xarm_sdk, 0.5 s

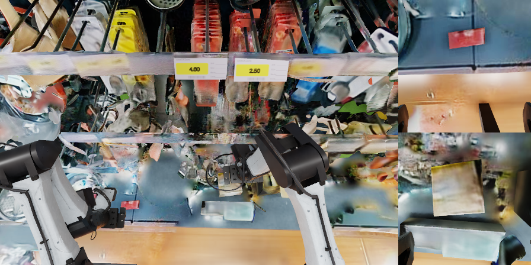R 356 -144 207, 23 4 -97, 9 -100 -3, 98. L 197 343 214, 29 2 -96, -2 -100 -2, 94. Camera 48 -5 1131, 48 3 -88, 2 -100 -2
right.set_servo_cartesian([355.8, -143.7, 207.0, -178.5, -13.3, 4.6])
right.set_gripper_position(850)
left.set_servo_cartesian([197.1, 342.6, 214.4, -178.6, -17.0, -1.6])
left.set_gripper_position(812)

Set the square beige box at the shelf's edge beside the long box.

right.set_servo_cartesian([387.6, -122.2, 151.9, -180.0, -14.4, 6.0])
left.set_servo_cartesian([180.6, 350.2, 206.0, -180.0, -14.6, 0.5])
left.set_gripper_position(818)
